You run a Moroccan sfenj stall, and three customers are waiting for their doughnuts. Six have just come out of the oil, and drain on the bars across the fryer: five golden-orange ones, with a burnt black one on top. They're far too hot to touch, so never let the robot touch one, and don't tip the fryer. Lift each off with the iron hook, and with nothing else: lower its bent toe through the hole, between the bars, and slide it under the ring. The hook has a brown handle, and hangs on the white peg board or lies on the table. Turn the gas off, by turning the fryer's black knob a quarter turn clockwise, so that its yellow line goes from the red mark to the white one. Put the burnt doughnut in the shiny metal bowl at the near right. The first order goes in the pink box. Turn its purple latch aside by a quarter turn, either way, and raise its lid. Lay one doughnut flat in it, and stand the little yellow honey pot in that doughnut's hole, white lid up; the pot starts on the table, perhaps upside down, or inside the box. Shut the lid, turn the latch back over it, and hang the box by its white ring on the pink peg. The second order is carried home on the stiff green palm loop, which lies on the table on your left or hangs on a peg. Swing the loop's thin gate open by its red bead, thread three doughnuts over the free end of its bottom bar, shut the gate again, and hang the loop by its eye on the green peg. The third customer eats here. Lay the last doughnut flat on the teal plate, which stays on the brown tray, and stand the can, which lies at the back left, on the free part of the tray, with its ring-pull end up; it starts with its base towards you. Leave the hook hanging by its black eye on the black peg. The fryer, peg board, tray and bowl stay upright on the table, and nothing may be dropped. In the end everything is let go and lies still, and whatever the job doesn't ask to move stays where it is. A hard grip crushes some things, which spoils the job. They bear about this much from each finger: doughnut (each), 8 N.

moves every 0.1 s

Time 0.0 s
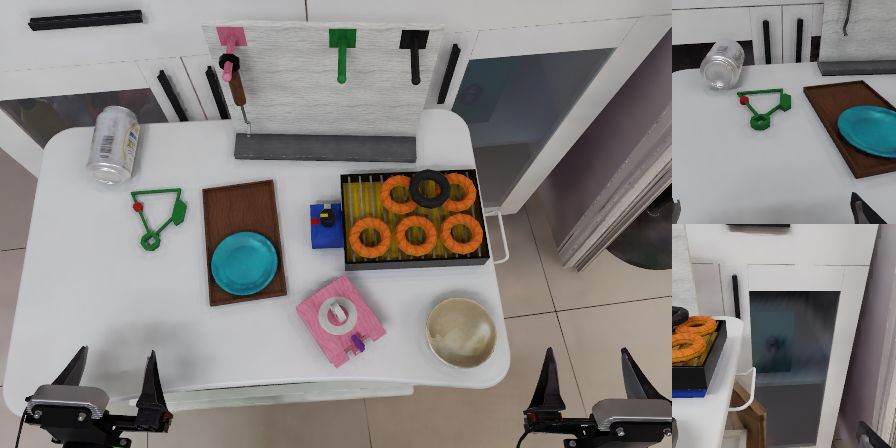C568 R578663273501506600600501499088 L433670273506517598600499494088

L513499508495500500460
L525498516491500500460
L528490521492498500460
L515486517498496499474
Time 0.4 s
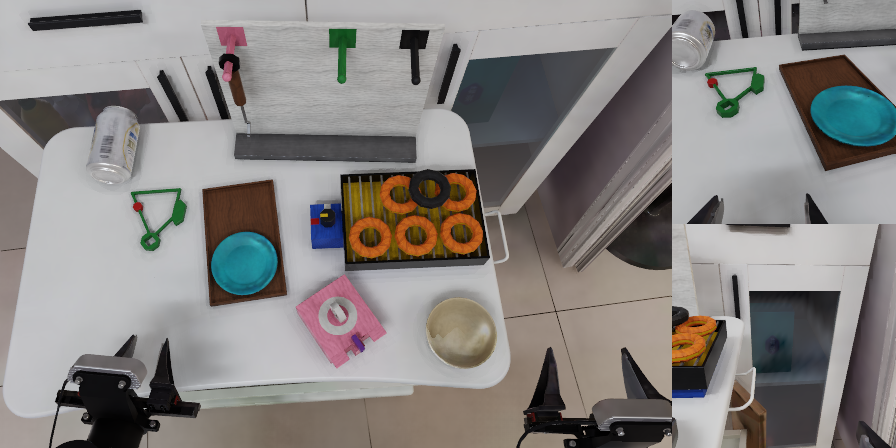C568 R578663273501506600600501499088 L442672278508531595600500492038

L517488516497496499487
L524491518493497499500
L530491522491498499500
L518494515495497499500
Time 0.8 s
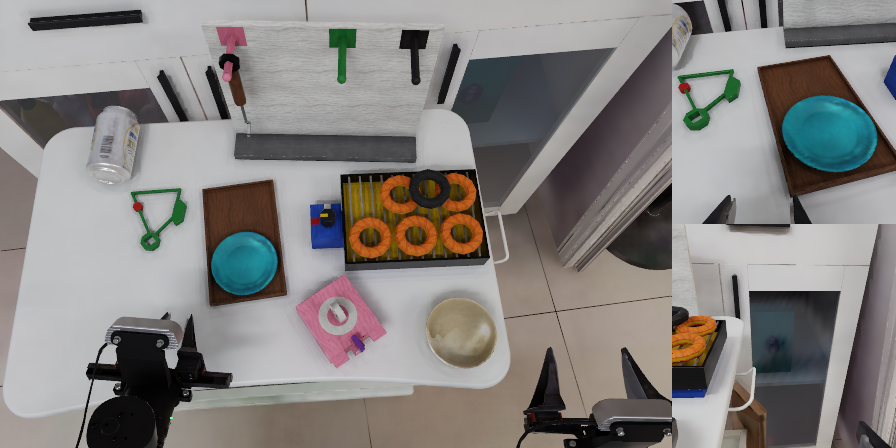C568 R578663273501506600600501499088 L452670285506540591600500493030

L518497513493497499500
L523497517491498500500
L530495520489498500500
L518498512493498500500
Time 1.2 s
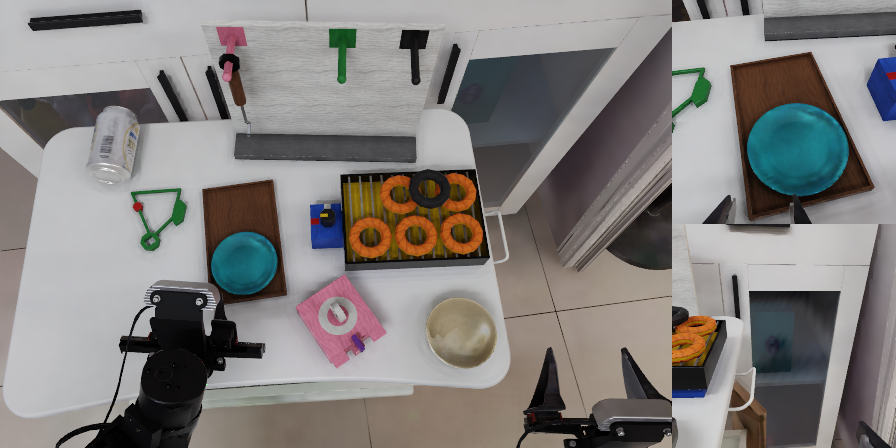C568 R578663273501506600600501499088 L461669291505551586600500494030

L517499512492498500500
L523498516490498501500
L529496520489498500500
L518499511492498500500
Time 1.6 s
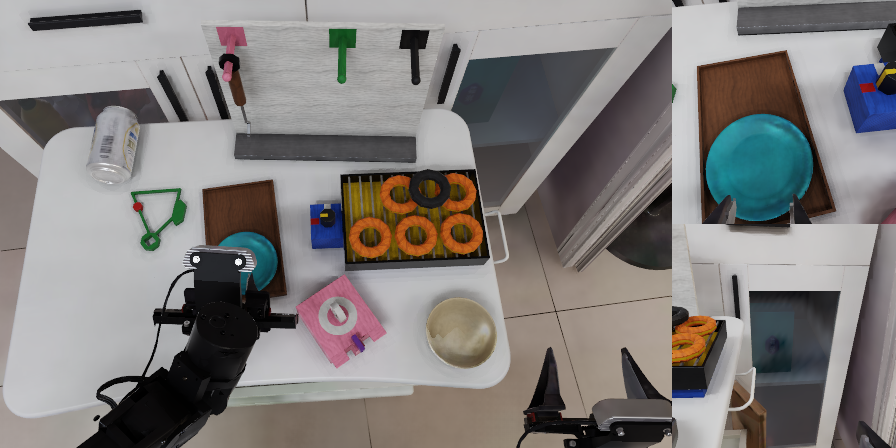C568 R578663273501506600600501499088 L470668298504560580600500495030

L518500510491498501500
L524498515489499501500
L530497518488499500500
L518499510492499500500
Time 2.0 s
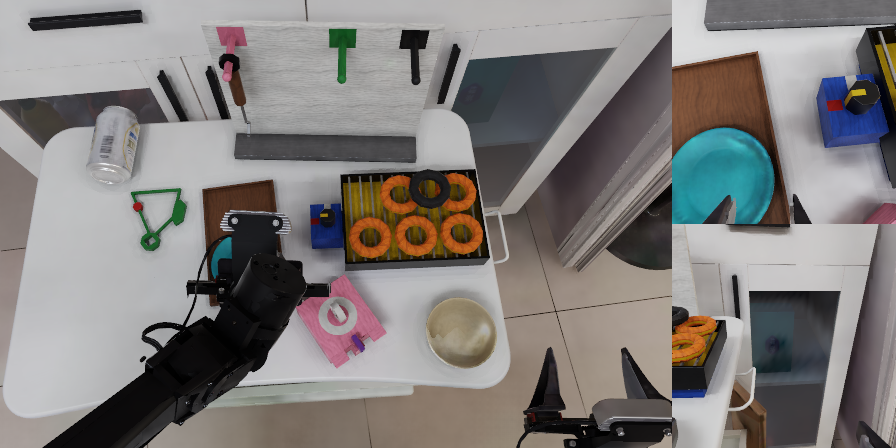C568 R578663273501506600600501499088 L479668304502569572600500496030

L519500509491499501500
L524498514489499501500
L527498515489499500500
L518500509491499501500
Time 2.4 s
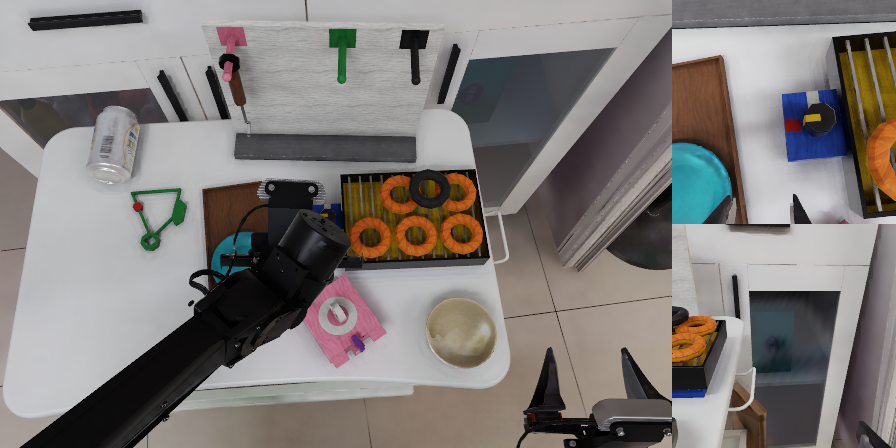C568 R578663273501506600600501499088 L489667311502578563600500497030

L513502507493499501500
L511503508494500501500
L509503508494500501500
L507503506495499501500
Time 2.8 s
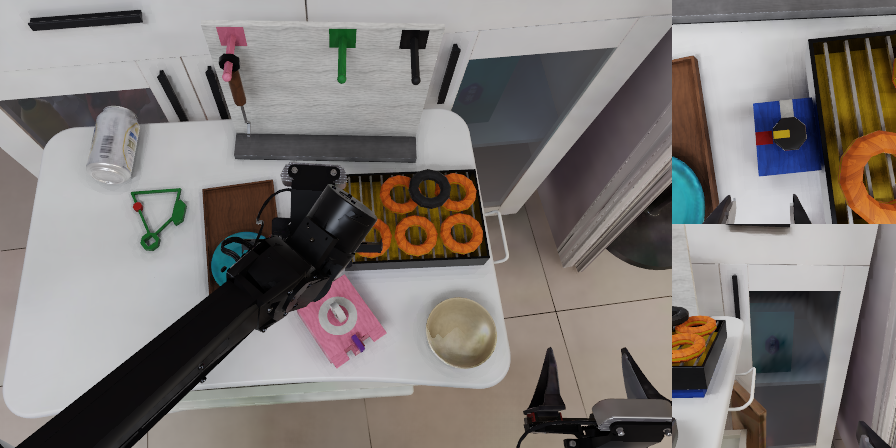C568 R578663273501506600600501499088 L495669314501582557600501497030

L505501504496499500500
L504501504497499500500
L504500504
L503501504498499501500
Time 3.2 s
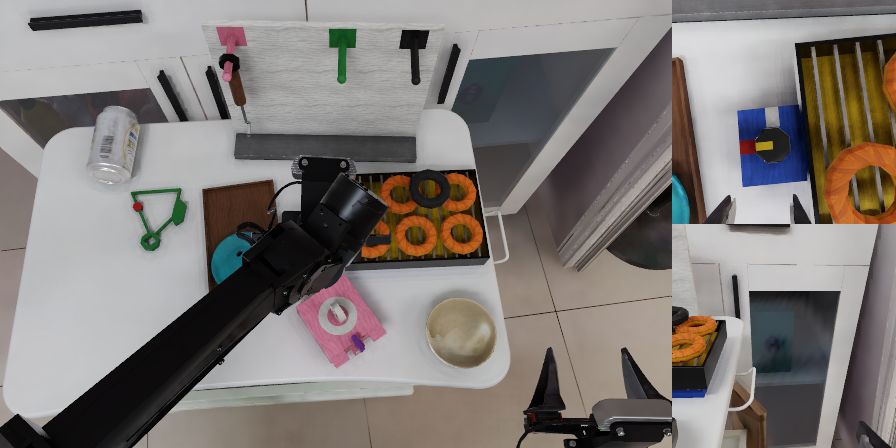C568 R578663273501506600600501499088 L497670316501584554600501497030

L503500504497499501500
L502500502
L500499500
L499498500
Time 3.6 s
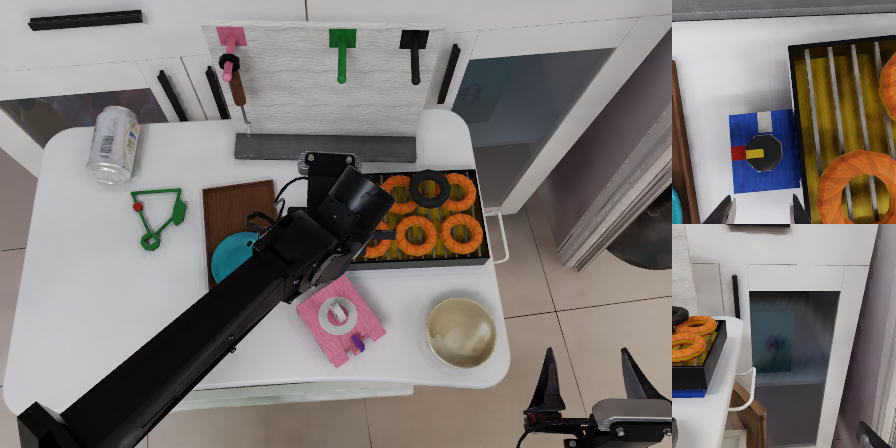C568 R578663273501506600600501499088 L499671317501585552600501497030

L499498500
L498498499
L498498499
L498498499
L498498500
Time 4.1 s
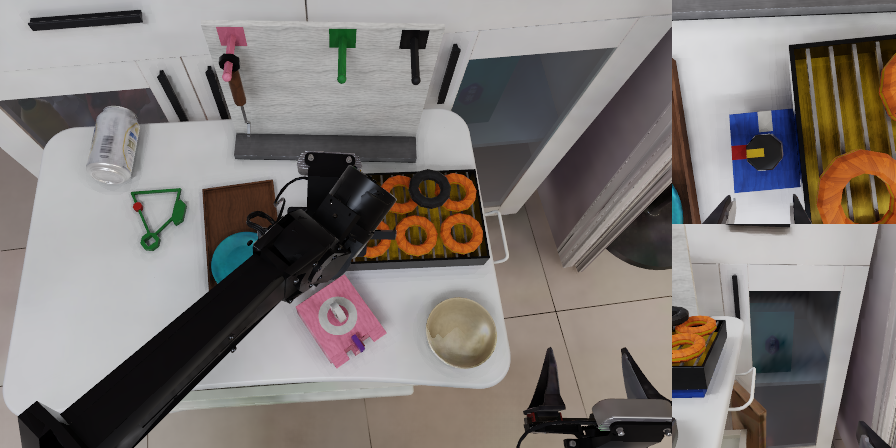C568 R578663273501506600600501499088 L498671317500586552600501497030

L499498500
L499498500
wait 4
L499502504
L499506508
L500510511
L502513511501500499500
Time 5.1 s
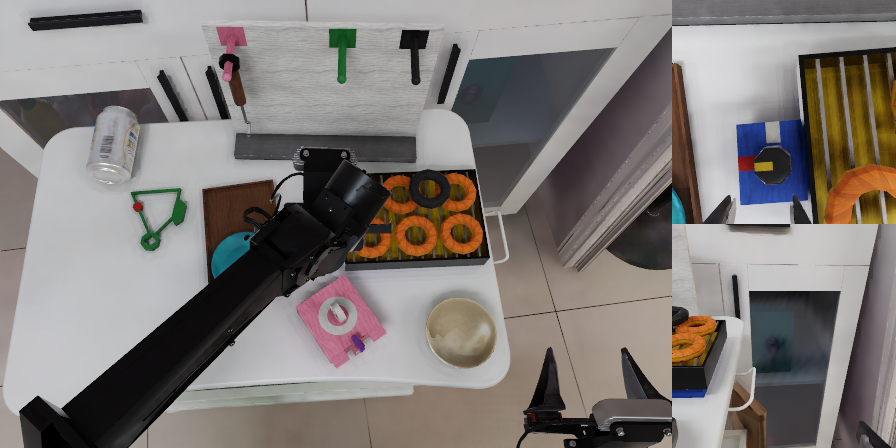C568 R578663273501506600600501499088 L497672320500585552600501499030

L503514509
L503513508
L503512506
L502511504
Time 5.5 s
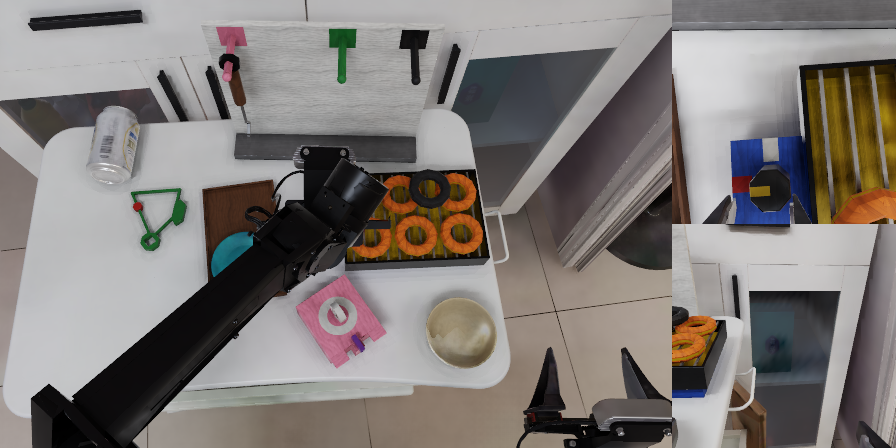C568 R578663273501506600600501499088 L497675322500585553600500500030

L503511504
L502509503
L502510503
L502510504
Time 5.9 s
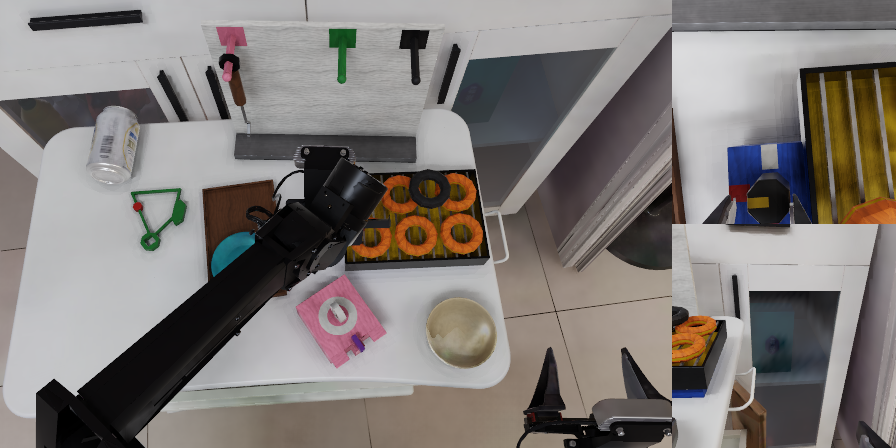C568 R578663273501506600600501499088 L497676323500585553600500500030

L502509503
L502508502
L503506501499501500470
L502505501499501500470
